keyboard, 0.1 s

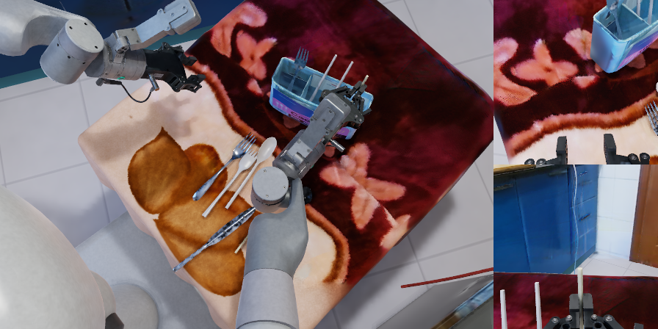R 205 855 405, 65 6 76, 76 0 -65, 3. L -99 850 442, 60 74 30, 44 0 -90, 32. Camera 1020, 0 96 29, 100 0 0

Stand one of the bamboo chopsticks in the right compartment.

R> d1 f1 w3 k1 j1 x3
